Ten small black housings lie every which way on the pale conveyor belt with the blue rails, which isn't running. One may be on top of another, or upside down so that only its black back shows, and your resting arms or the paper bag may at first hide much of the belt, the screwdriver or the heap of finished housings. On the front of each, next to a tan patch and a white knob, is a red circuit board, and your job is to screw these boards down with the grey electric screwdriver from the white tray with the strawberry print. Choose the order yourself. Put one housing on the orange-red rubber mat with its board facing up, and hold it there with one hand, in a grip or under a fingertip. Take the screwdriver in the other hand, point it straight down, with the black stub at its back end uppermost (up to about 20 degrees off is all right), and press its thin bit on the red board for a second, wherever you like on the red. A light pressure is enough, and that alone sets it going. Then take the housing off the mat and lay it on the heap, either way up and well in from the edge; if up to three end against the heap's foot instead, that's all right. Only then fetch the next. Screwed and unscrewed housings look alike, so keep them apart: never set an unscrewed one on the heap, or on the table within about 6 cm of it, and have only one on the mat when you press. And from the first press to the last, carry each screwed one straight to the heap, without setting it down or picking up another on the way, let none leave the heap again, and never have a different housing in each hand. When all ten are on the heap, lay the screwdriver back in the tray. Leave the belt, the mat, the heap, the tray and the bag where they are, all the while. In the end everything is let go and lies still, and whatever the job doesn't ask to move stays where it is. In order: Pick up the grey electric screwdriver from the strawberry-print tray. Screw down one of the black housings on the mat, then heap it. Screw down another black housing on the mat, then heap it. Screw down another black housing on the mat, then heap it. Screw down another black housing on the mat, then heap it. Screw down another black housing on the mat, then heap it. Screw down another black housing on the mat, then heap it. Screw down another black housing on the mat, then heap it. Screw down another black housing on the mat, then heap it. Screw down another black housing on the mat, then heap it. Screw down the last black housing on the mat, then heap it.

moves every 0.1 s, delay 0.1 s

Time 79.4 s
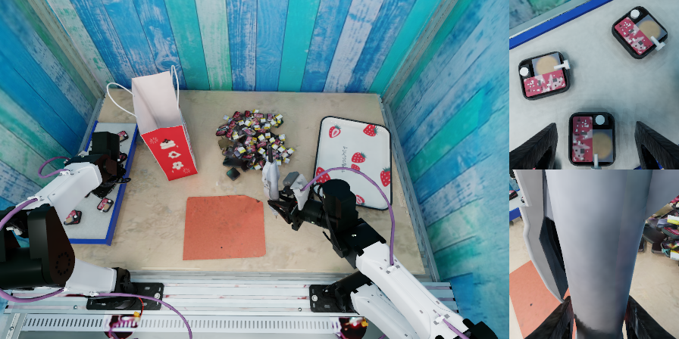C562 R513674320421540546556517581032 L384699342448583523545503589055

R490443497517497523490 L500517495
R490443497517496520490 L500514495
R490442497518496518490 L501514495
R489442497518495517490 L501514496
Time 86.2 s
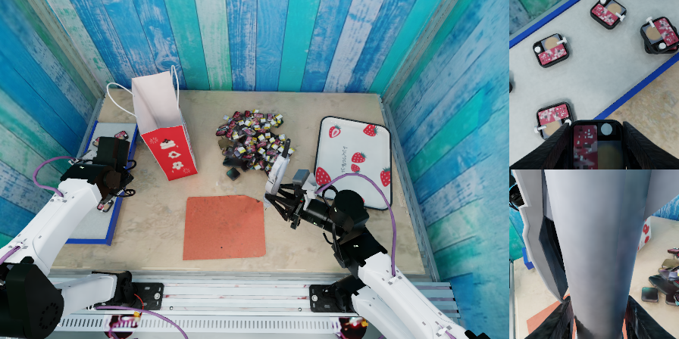C562 R510659318413512549550519584032 L398686334453581535563503577037

L544491501515526498500
L545492502515526498500
L545492504515527498500
L545493506515527497500
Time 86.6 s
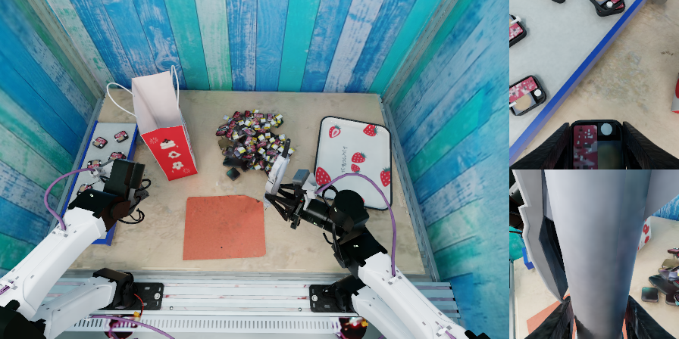C562 R510659318413512549550519584032 L412688330465578553581497558037

L544492507515527497500
L545490508516527497500
L548489509516527496500
L549488510516528496500
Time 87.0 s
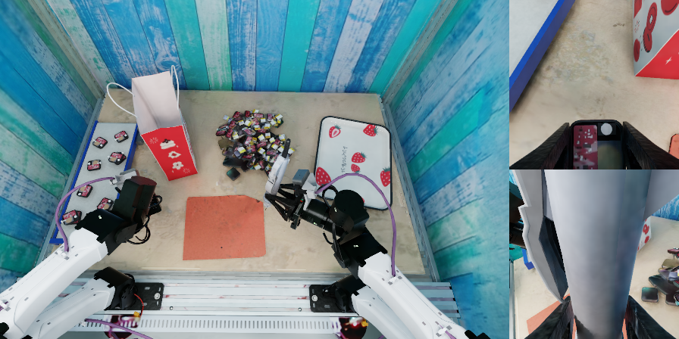C562 R510659318413512549550519584032 L423692328482574565594494534037

L550488511516528496500
L552488511516528496500
L555488510516529495500
L556488510515529495500
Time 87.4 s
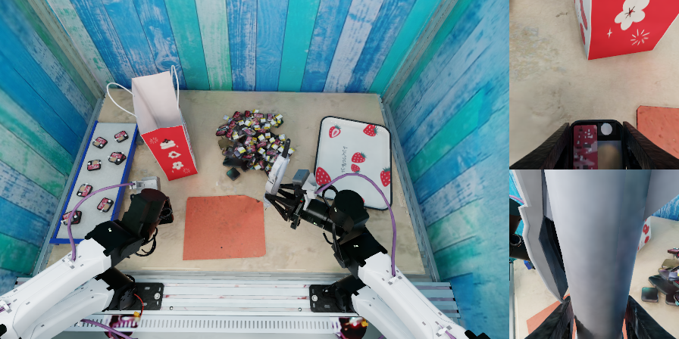C562 R510659318413512549550519584032 L436696327500570572599493507037

L557486510515529495500
L559484509515530495500
L561482508516530494500
L563480507517530493500
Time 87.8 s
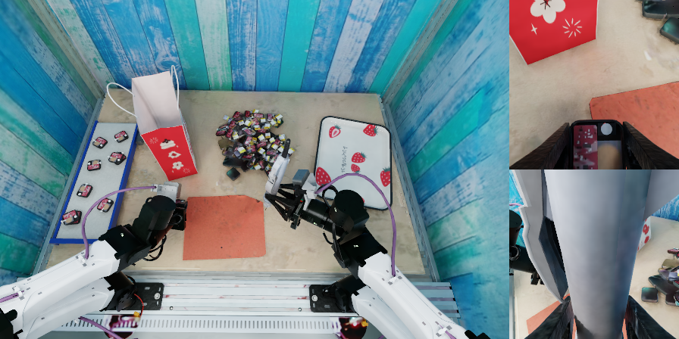C562 R510659318413512549550519584032 L449699326519566572598494480037

L564479506517530492500
L564478505517530492500
L550474506516523491500
L551472506516522490500
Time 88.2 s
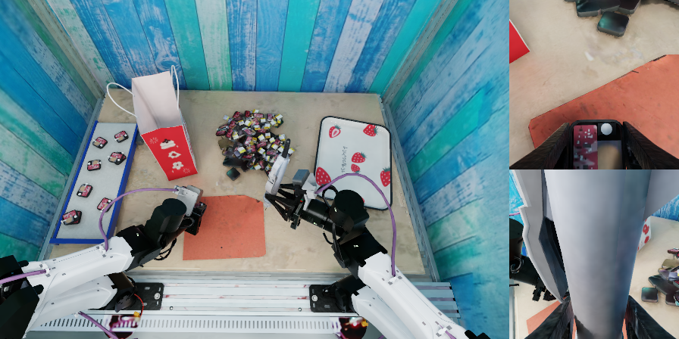C562 R510659318413512549550519584032 L463702325538562568589495454037

L555471506516523490500
L550473505515520491500
R494488506505500503490 L550472506515520490500
R487475512510500506490 L552467509516519488500
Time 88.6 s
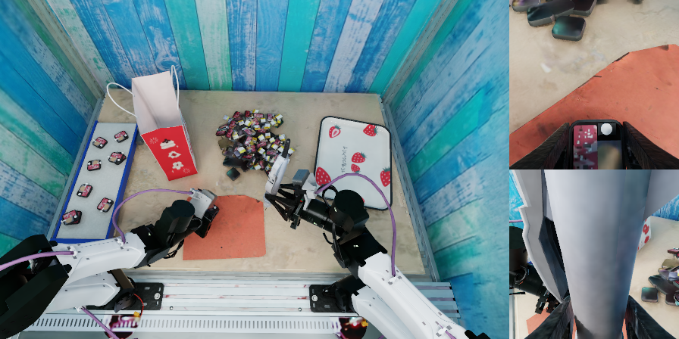C562 R510659318413512549550519584032 L472705324549560563580498440037

R484467515514500508490 L552468510515518488500
R479466521515501509490 L547474509514516488500
R475469525515502510490 L541478509513513488500
R478476523512502508490 L534480508512510489500
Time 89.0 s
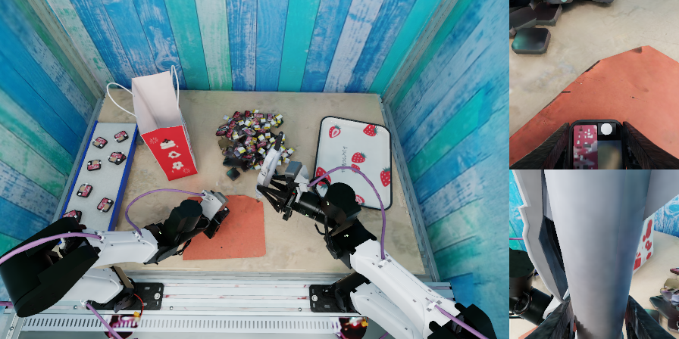C562 R504655323412505547547514587032 L480708324558558558571499430037

R479492520508502506490 L527482506510508489500
R480502518504503504490 L522486505509506490500
R477511518501502502490 L517494502507505492500
R479521515498502500490 L512499501506505494500
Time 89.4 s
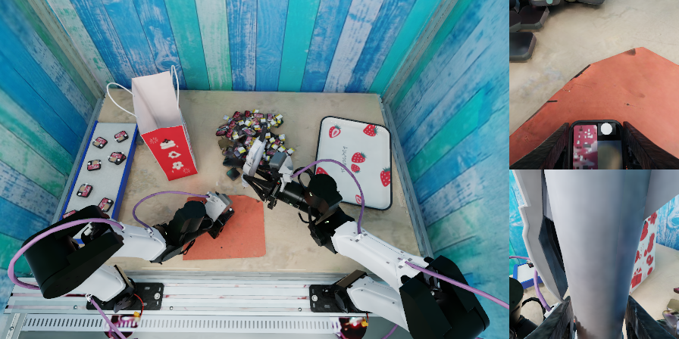C562 R495656330412502547547512588032 L484710325561554558569500428037

R483526512497503499490 L509502499504504495500
R485527509496503499490 L507505499503504497500
R489519506497503500490 L506505499502503498500
R493515503498503500490 L505506498501503499500
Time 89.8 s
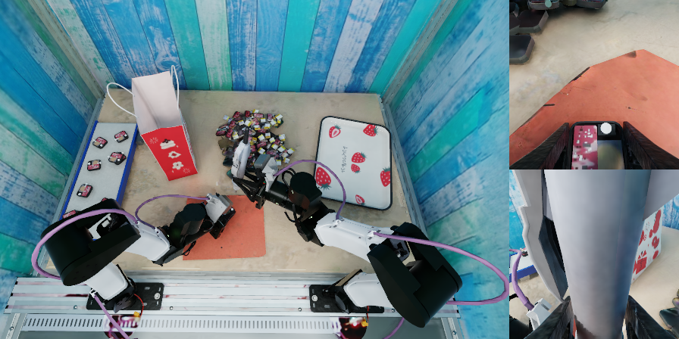C562 R489668333412509546547516587032 L484712326563550560569500427037

R496512501498503500490 L503508498
R497512499498502500490 L502509498
R498514499497502500490 L501510497
R499514498497502500490 L501511496499503502500
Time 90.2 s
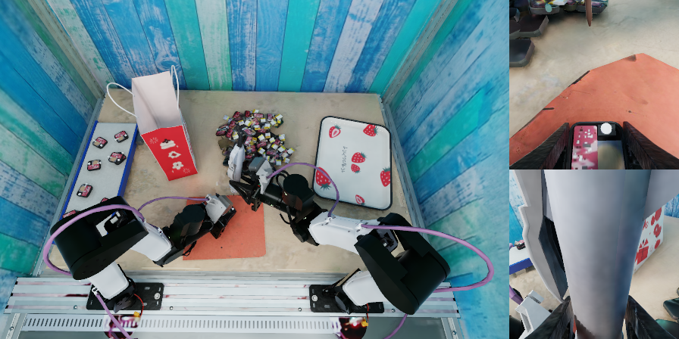C562 R487673334413513547548517586032 L485712326564547561569500427037

R500513498 L501512496498503503500
R501512497498501500490 L501513496498502503500
R501512496497501500490 L500514496497502503500
R502513496497501499490 L500515496497502504500
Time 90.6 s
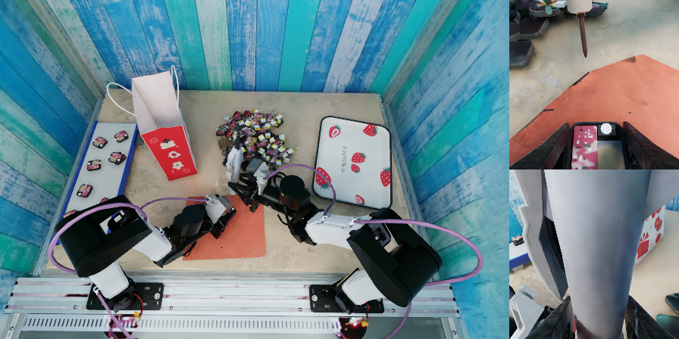C562 R486676334413514547549517586032 L485712327565545561569500427037

R501514495497501499490 L499515496496502504500
R502513495497501499490 L499516495496502504500
R502510495497501500490 L499516495496502504500
R503508496 L499515495496502504500
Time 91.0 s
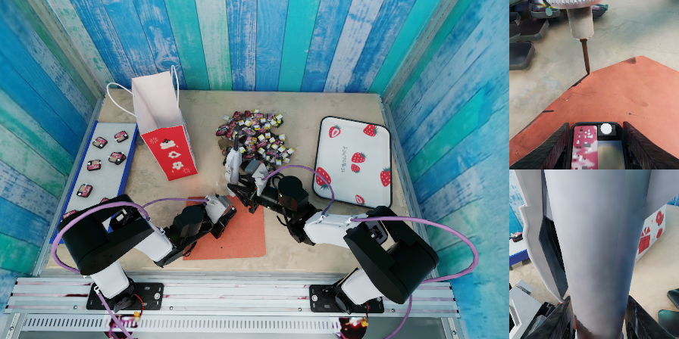C562 R485678334413516547549518585032 L485712327565544562569500427037

R504507496 L499516495496502505500
R504507496 L499516495496502505500
R503507496 L499516495496502505500
R503507496 L498516496496502505500
R504507496 L498515496496502505500
R504507496 L499515495496502505500
R503507496 L499515495496502505500
R503507496 L499516495496502505500
R504507496 L498516496496502505500
R504507496 L498515495496502505500
R504507496 L499515495496502505500
R503507496 L499516495496502505500
R504507496 L499515495496502505500
R504508496 L498515496496502505500
R504509496 L498516496496502505500
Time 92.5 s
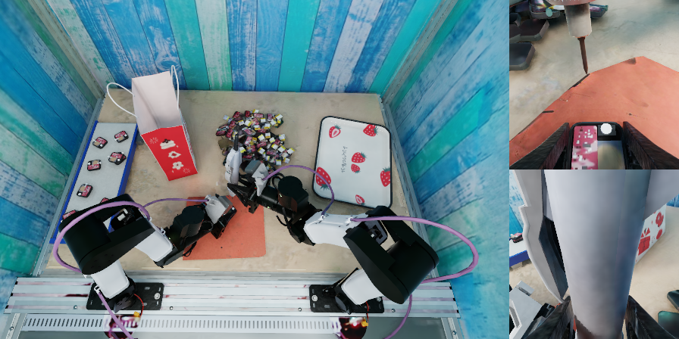C562 R485678334413515547549517585032 L485712327565544562569500427037

R504509496497501500490 L498516495496502505500
R504509495497501500490 L499515495496502505500
R504509495497501500490 L499515495496502505500
R504509496497501499490 L499516495496502505500
R503510495497501499490 L499516495496502505500
R503510495497501499490 L498516495496502505500
R504510495497501499490 L498515496496502505500
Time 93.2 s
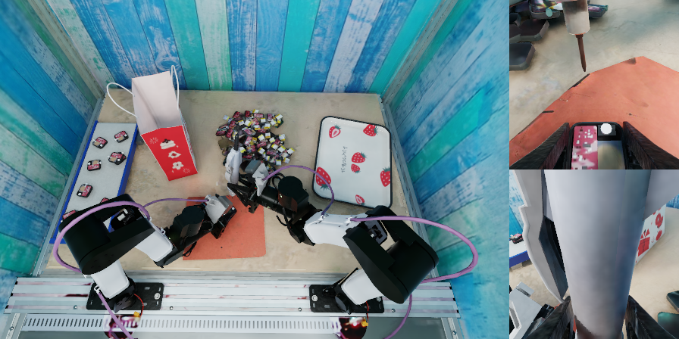C562 R485677334413515547549517585032 L485712327565544562569500427037

R504510495497501499490 L498515496496502505500
R504509496497501500490 L499516495496502505500
R501524495495500498490 L499515495496503505500
R498535494493500497490 L499516495496502505500
R497543493492499495490 L499516495496502505500
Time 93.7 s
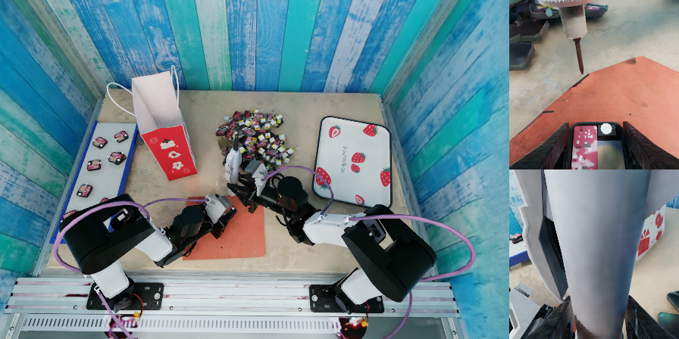C562 R485679334413516547549517585032 L485712327565544562569500427037

R499532493494499497490 L499515494496502505500
R501520494496500499490 L499515495496502505500
R501514495 L498516495496502505500
R503516493497500499490 L498516496496502505500
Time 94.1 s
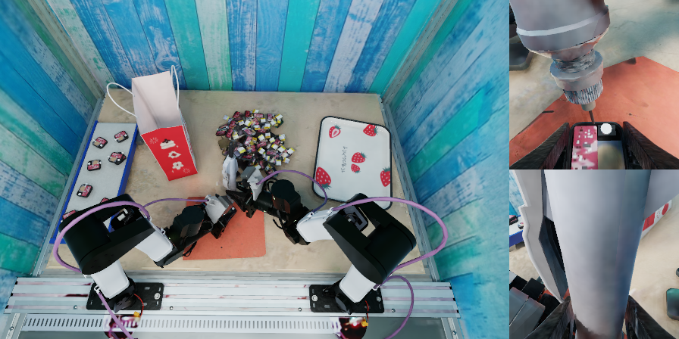C562 R483689333413522545549520585032 L485712327565544562569500427037

R505519492495500498490 L498515496496502505500
R507521491493500496490 L499516495496502505500
R507524490493500495490 L499515495496502505500
R508526489492500495490 L499515495496502505500
R509529488491500494490 L498515495496502505500
R509532488490501493490 L498516495496502505500
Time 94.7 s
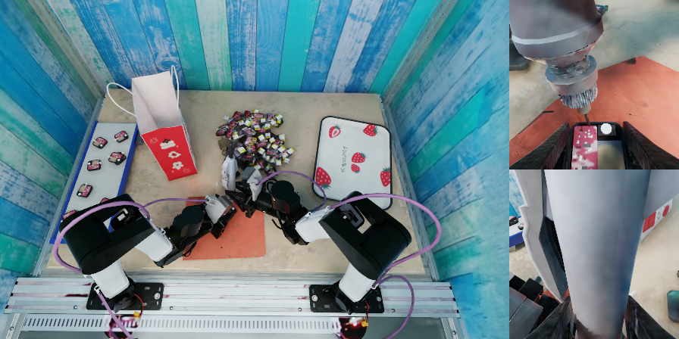C562 R483689333413521545549520585032 L485712327565544562569500427037

R509533487490501493490 L499516495496502505500
R509533488490501493490 L499515495496502505500
R509533488489500493490 L498515495496502505500
R509533488489500493490 L498515496496502505500
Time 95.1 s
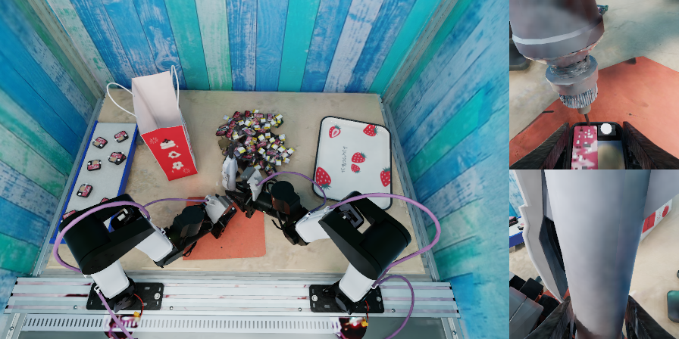C562 R483689333413521545549519585032 L485712327565544562569500427037

R509533488489500493490 L498516496496502505500
R509532488489500493490 L499516495496502505500
R509533488489500493490 L499515495496502505500
R509533488489500493490 L499515495496502505500
R509533488489500493490 L498516495496502505500
R509533488489500493490 L499515495496502505500
R509533488489500493490 L498515495496502505500
R509532488489500493490 L498515495496502505500
R508532489489500492490 L498516496496502505500
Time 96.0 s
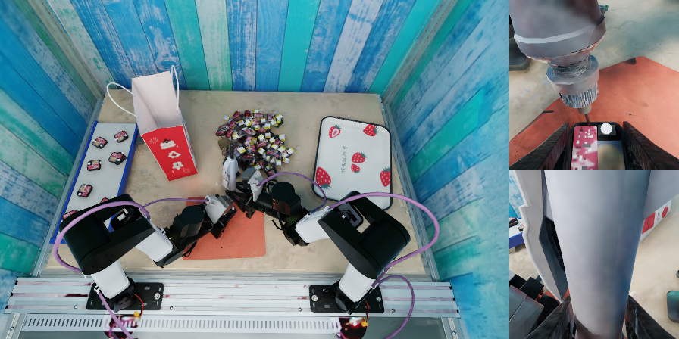C562 R483689333413520546549520585032 L485712327565544562569500427037

R507531490490500492490 L498516495495502505500
R507532490490500492490 L499515495496502505500
R507531490490500492490 L499515495496502505500
R507531490490500491490 L499516495495502505500
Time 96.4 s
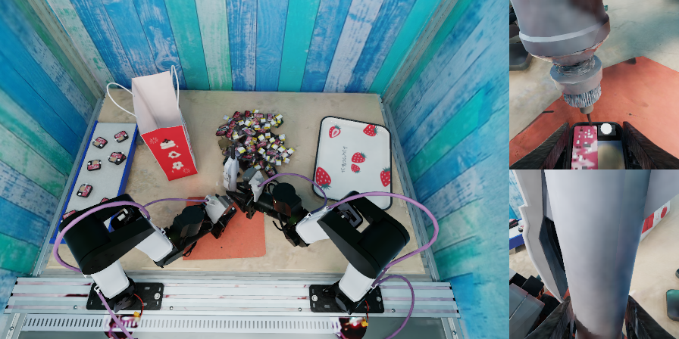C562 R484689333413519546550520585032 L485712327565544562569501427037

R506531490489499491490 L498515496495502505500
R506531490489499491490 L499515495495502505500
R502510494495499496490 L499515495496502505500
R498489498501498502490 L500515495496502504500
R496470502506498507490 L499515495495502505500
R493451505511497511490 L499515495495502505500
R495438507513498514490 L499515495495502505500
R497425508515499517490 L499515495496502504500
R496426507515499516490 L499515496496502504500
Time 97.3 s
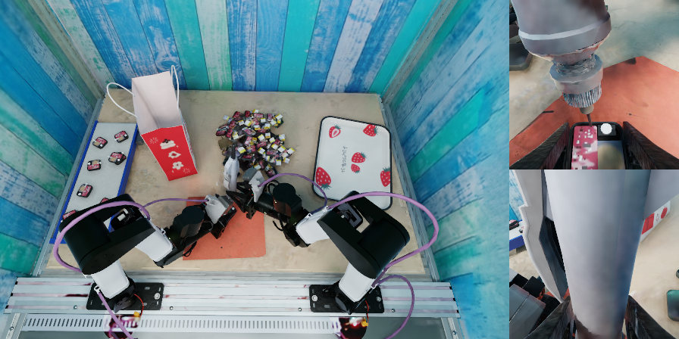C562 R484688333413518546549521585032 L485712327565544562569501427037

R498436504512500514490 L499515495496502505500
R501451502507501512490 L499515495495502505500
R502467501505501509490 L499516495495502505500
R502477500504501506490 L498516495495502505500
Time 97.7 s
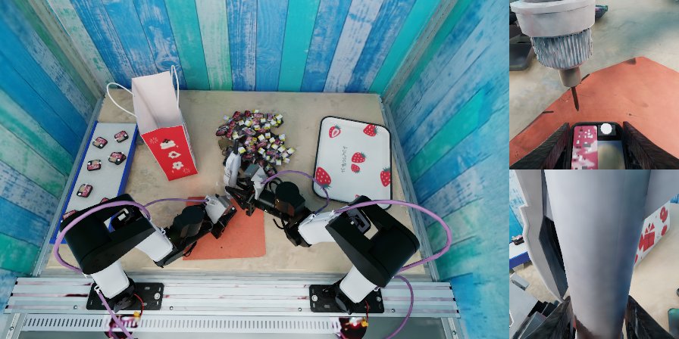C562 R484682333413512547548522585032 L485712327565544562569501427037

R502483500504501505490 L499515495495502505500
R501484501505501504490 L499515495495502505500
R500484503505501504490 L499516495495502505500
R500485504505501504490 L499515495496502505500
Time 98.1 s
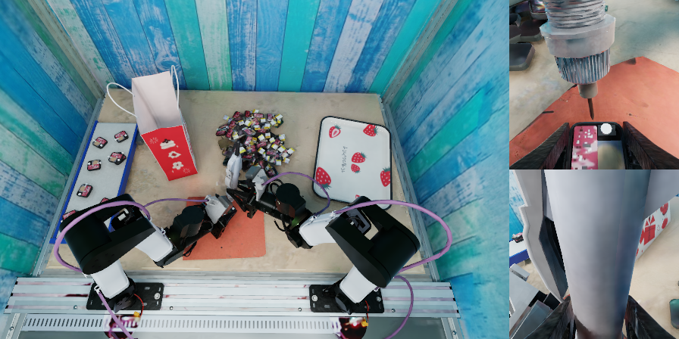C562 R484684332413514547549524584032 L485712327565544562569501427037

R500488504505501504490 L499515495496502505500
R500489503504502503490 L499515495495502505500
R500488503505502504490 L498516495495502505500
R499484504506502505490 L498516495495502505500
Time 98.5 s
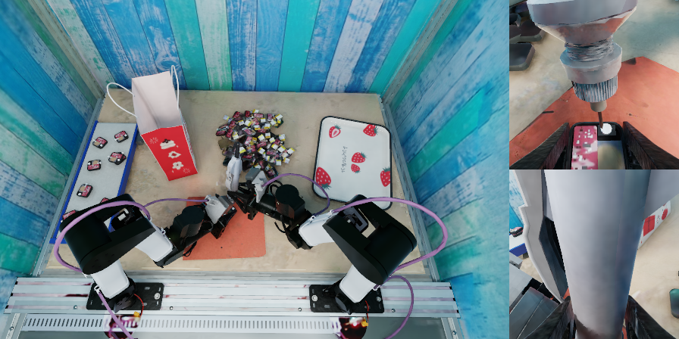C562 R485687332413517546549525583032 L485712327565544562569501427037

R498482505506501505490 L499515495495502505500
R497478505507501506490 L499516495495502505500
R497474505508501507490 L499515495495502505500
R497474505508501507490 L499515495495502505500
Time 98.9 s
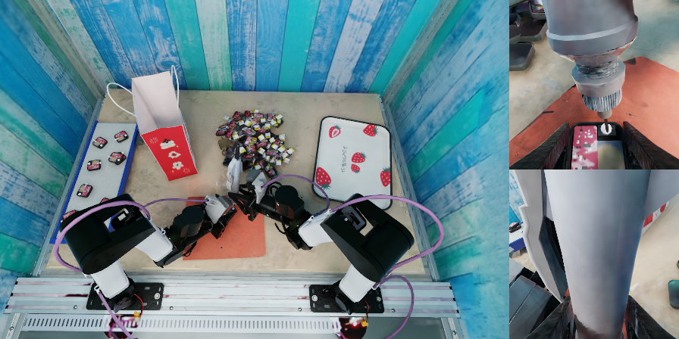C562 R485689332414519547550526583032 L485712327565544562569501427037

R497474505508501507490 L499515495495502505500
R497473505508501507490 L499515495496502504500
R497473505508501507490 L499515495496502504500
R497474504508501506490 L499516495495502505500
R497474504508501506490 L499516495495502505500
R497474504508501506490 L499515495495502505500
R497474504508500506490 L499516495495502505500
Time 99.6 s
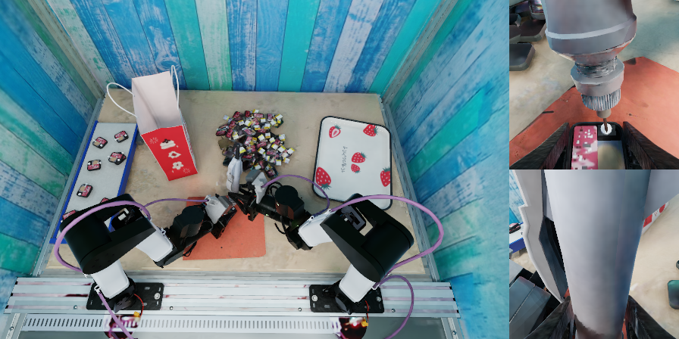C562 R485689332414519547551526582032 L485712327565544562569501427037

R497474504508500506490 L499515495495502505500
R497475504507500506490 L499515495495502505500
R497476504507500506490 L499515495495502505500
R497476504507500506490 L499515495496502505500
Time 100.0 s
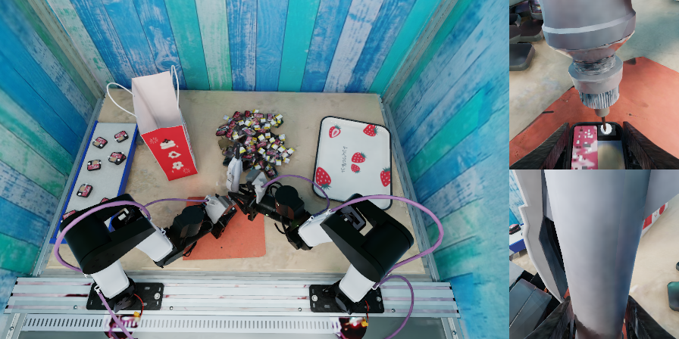C562 R485689332414519547551525582032 L485712327565544562569501427037

R497476504507500506490 L499515495496502504500
R497477504507500505490 L499515495495502505500
R497478504507500505490 L498515495495502505500
R497478504506500505490 L498516495495502505500
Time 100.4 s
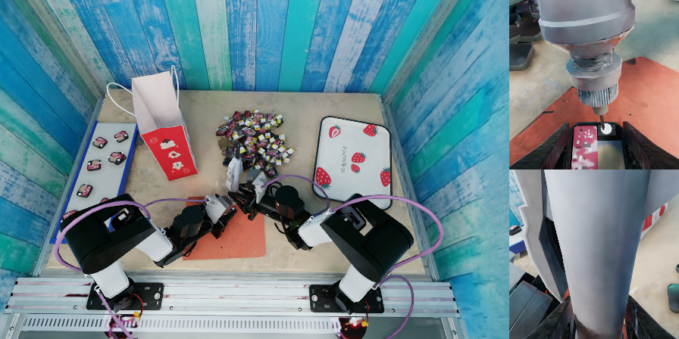C562 R485688332414518547551525583032 L485712327565544562569501427037

R498478504506500505490 L499515495495502505500
R497478504506500505490 L499515495495502505500
R497478504506500505490 L499515495495502505500
R497478503506500505490 L499515495496502504500
R497478504506500505490 L499514495496502504500
R498478504506500505490 L499516495495502505500
R497478503506500505490 L499516495495502505500
R497478504506500505490 L499516495495502505500
R497478504506500505490 L499515495495502505500
R497478504506500505490 L499516495495502505500
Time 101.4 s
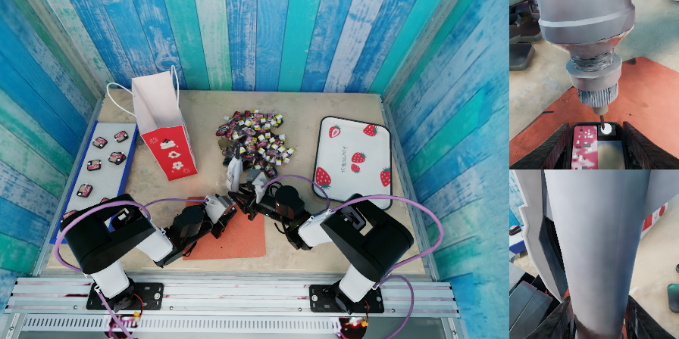C562 R485688332414518547551525583032 L485712327565544562569501427037

R497478504506500505490 L499516495495502505500
R498478504506500505490 L499515495495502505500
R497479503506500505490 L499516495495502505500
R498480503506500505490 L499515495495502505500
